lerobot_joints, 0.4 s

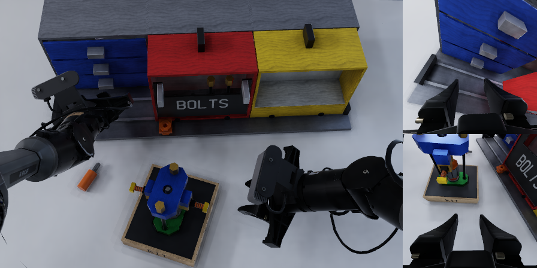R joints 26 90 -37 70 32 -109, 248 -62 73, 21 63 -75, 96 -27 4, 40. L joints -17 105 -47 -41 -17 3, 438 222 57, 76 2 -65, 28 -91 30, 45. Camera -9 17 755, 48 0 -88, 1 -100 0
{"right_j1.pos": 25.7, "right_j2.pos": 89.8, "right_j3.pos": -37.5, "right_j4.pos": 69.6, "right_j5.pos": 32.4, "right_j6.pos": -108.8, "right_grip.pos": 40, "left_j1.pos": -16.7, "left_j2.pos": 105.1, "left_j3.pos": -47.3, "left_j4.pos": -40.9, "left_j5.pos": -16.5, "left_j6.pos": 3.0, "left_grip.pos": 46}

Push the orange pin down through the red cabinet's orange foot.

{"right_j1.pos": 25.7, "right_j2.pos": 89.8, "right_j3.pos": -37.5, "right_j4.pos": 69.6, "right_j5.pos": 32.4, "right_j6.pos": -108.8, "right_grip.pos": 40, "left_j1.pos": -13.9, "left_j2.pos": 101.3, "left_j3.pos": -43.9, "left_j4.pos": -36.2, "left_j5.pos": -10.7, "left_j6.pos": -19.4, "left_grip.pos": 46}
